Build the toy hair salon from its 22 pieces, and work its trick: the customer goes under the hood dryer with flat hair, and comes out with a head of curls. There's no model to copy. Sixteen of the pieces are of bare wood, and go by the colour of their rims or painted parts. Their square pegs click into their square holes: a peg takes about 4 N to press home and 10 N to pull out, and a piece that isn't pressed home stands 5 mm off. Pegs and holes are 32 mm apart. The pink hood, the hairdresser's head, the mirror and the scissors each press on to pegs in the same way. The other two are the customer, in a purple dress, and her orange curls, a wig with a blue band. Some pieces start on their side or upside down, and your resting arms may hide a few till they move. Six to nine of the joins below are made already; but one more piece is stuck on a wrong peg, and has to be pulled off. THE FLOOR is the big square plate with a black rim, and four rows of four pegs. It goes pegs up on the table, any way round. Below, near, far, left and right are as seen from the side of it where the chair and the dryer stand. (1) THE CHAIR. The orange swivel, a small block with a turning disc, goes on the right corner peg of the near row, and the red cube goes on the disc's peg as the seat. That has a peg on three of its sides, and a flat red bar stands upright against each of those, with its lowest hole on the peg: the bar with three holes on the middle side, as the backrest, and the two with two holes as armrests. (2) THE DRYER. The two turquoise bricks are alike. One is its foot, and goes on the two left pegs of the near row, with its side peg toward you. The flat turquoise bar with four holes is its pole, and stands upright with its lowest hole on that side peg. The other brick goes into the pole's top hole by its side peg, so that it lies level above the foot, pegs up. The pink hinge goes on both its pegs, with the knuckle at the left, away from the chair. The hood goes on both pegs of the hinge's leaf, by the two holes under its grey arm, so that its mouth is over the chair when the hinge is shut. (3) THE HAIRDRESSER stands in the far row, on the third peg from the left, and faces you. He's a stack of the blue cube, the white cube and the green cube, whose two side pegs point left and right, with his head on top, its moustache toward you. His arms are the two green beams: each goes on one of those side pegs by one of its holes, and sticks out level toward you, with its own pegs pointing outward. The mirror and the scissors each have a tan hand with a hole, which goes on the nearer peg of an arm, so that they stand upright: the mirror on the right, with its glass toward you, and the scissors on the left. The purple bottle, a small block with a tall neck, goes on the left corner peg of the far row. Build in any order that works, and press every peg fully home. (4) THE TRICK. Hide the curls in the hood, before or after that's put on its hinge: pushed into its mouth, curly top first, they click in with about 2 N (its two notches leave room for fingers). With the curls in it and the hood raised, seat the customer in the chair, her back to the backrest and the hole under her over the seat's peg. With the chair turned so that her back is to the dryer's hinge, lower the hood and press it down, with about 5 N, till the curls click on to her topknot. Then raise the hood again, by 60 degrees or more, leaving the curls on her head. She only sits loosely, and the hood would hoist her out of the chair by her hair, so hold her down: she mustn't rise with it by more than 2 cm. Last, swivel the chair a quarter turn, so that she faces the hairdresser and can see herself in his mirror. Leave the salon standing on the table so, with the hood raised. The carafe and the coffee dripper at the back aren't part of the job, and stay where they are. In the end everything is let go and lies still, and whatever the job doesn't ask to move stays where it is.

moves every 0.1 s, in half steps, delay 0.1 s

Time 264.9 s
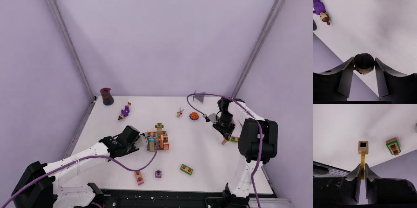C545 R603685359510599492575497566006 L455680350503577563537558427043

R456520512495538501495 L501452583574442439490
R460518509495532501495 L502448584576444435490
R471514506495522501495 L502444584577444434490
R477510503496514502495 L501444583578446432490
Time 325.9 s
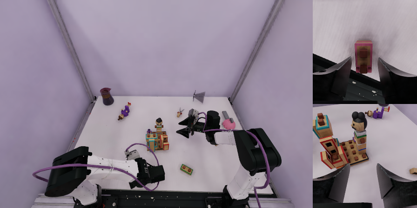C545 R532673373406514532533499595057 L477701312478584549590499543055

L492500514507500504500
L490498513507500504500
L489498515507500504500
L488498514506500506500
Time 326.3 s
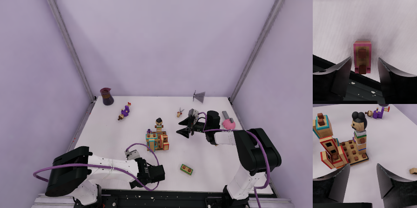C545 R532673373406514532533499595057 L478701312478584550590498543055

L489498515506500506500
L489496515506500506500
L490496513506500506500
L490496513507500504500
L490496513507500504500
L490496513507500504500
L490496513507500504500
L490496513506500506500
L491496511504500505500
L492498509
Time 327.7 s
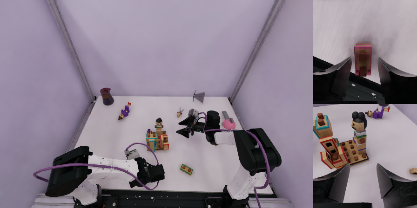C545 R532673373406514532533499595057 L477701313477583551590499543055

L494498506
L494498506
L495498504
L495498504
L495498504
L495498504
L496498502503502502460
L496498502503500502460
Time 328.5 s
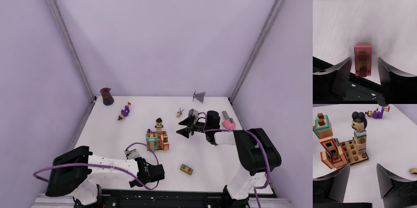C545 R532673373406514532533499595057 L477701313477583551590499543049

L496498502502500501460
L496498502502500501470
L497498501502500501470
L499498502502500501470
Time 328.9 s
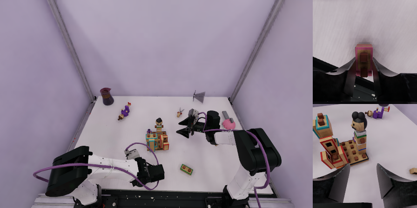C545 R532673373406514532533499595057 L477701313477583551590499543031

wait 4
L499482502
L500464500
L501442505495510497490
L507422511488520493490
L510416519480540486490
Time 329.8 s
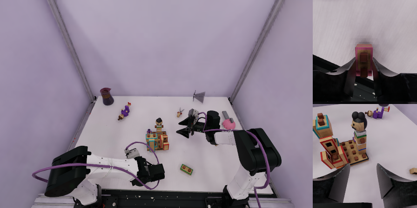C545 R532673373406514532533499595057 L476698314477583551591500541031

L511422520472558484490
L514432520471576486490
L526434519474588485490
L541428526482598483490
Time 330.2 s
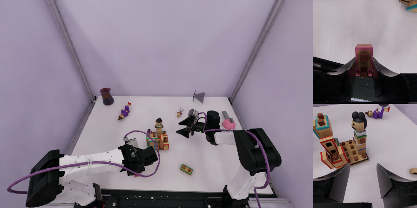C545 R532673373406514532533499595057 L474687319490588546597499523031

L549422531489602480490
L553418535498606480490
L556414539503606479490
L557412542510606478490
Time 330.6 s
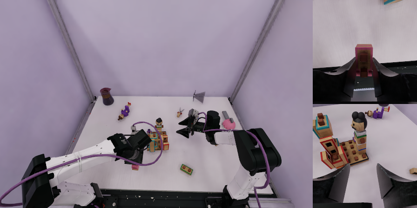C545 R532673373406514532533499595057 L476679325510592539599496483031

L556410544515606478490
L556416546520604481490
L559420550522604482490
L561430551520600486490
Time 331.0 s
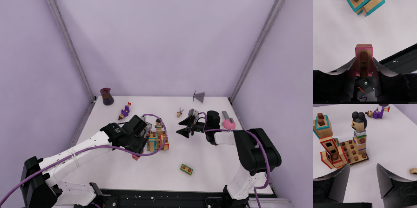C545 R532673373406514532533499595057 L479668333530589535582495443031

L560434553520598486490
L562442552516592488490
L562448549511588488490
L563454548508580486490
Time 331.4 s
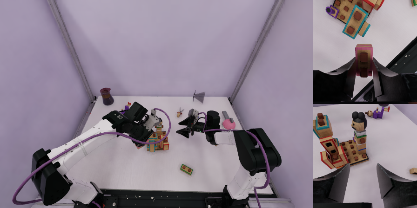C545 R532673373406514532533499595057 L485660343542587527554500416031

L560458544505574487490
L556462535503568483490
L553462528503562483490
L546478517499550481490
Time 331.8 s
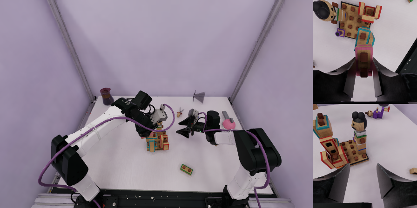C545 R532673373406514532533499595057 L491657352547587515526502403031

L539492509499540481490
L533504498498530483490
L530506496498520483490
L529500494498514483490
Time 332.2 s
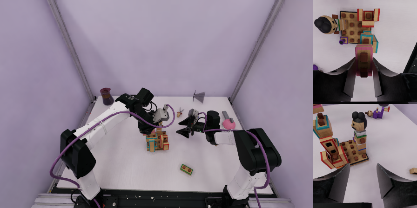C545 R532673373406514532533499595057 L492658355549587508511503401031

L529498494497512482490
L532488497498510480490
L532486500500508479490
L531486499499508481490
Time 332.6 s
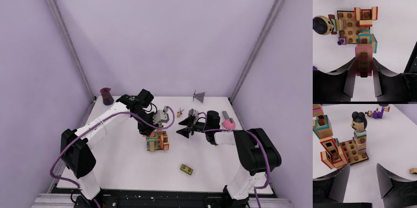C545 R532673373406514532533499595057 L492660354549587506509502400031

L530486501499508481490
L531484499499508481490
L531484499499508481490
L531484499499508481490
L531486499499508481490
L531486499499508481490
L531484499499506481490
L531484499498506480490
L531486499498506480490
L531484499498506480490
L531484499499506481490
L531484499499506481490
L531486499499506481490
L531486499499506481490
L531486499499506481490
L529486498498506480490
L529486498498506480490
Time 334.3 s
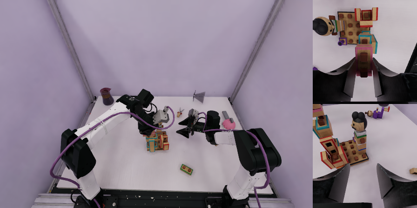C545 R532673373406514532533499595057 L493660355549587506508502400031

L526486499498506483490
L523486497497506485490
L521488496499506486490
L521488496499506486490
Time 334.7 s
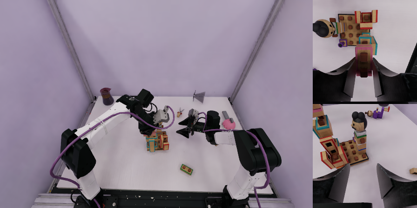C545 R532673373406514532533499595057 L493660355551586506508502400031

L522494499497506485490
L522498501498506483490
L521498503499506481490
L522498501498506483490
L522494501500506484490
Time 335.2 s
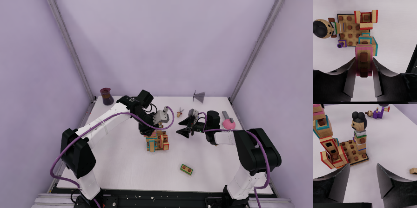C545 R532673373406514532533499595057 L493662355551586505508501400031

L523490500501506482490
L523492500500506484490
L523490497500506484490
L520488498501506487490
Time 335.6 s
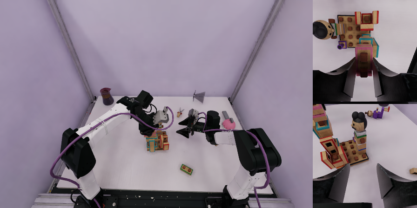C545 R532673373406514532533499595057 L494662355553585505508501400031

L520488498501506487490
L518488497501506487490
L520488498501506487490
L520488498501506487490
L518488497501506487490
L518488497501506487490
L518488497501506487490
L518488497501506487490
L518488497501506487490
L518488497500506488490
L515488495501506491490
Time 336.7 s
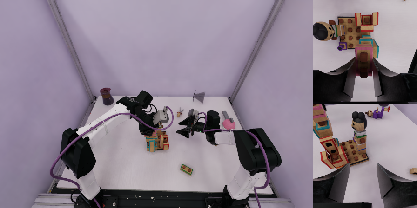C545 R532673373406514532533499595057 L495662356555584504507501400031

L509488496501504494490
L506490497
L506490497
L505488496
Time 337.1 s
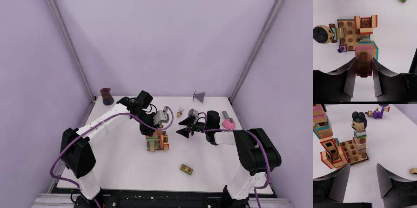C545 R532673373406514532533499595057 L496662355556583504506500400031

L505488496
L505488496
L505488496
L505488496
L505488496
L504490498
L504490498
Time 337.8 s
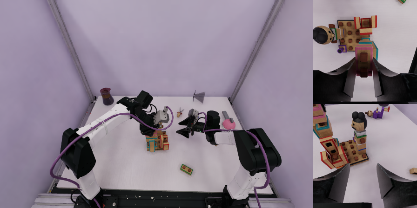C545 R532673373406514532533499595057 L496662355557582503505500400031

L503490499
L504492498
L504494498
L504494498
L503496499
hold
L501500498
L499506497
L498512496499500502490
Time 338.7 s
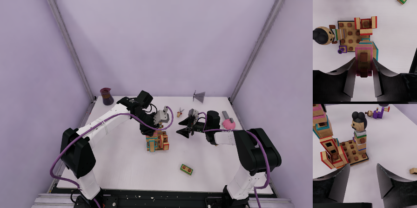C545 R532673373406514532533499595057 L496662355557582503505500400031

L498514496
L498514496
L498514496
L498514496
L499514495
L499514495
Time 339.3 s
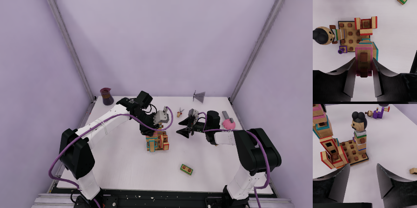C545 R532673373406514532533499595057 L496662355558582504505501400031

L498514496
L497514498
L498514496
L498514496
L498514496
L497514498
L497514498
L498514496
L498514496
L498514496
L496506500499500502490
L495498501501498503490
L497494498500498500490
L500492496
L499492495
L499492495
L497494494
L497494494
L498498492497500501490
